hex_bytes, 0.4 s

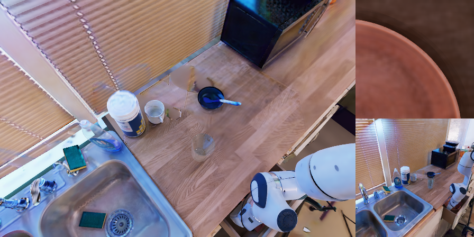R 287 968 62, -14 96 25, -75 6 -66, 12. Camera 1025, 0 90 44, 100 0 0

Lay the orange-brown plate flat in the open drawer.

7FD80380780C7F4810E96
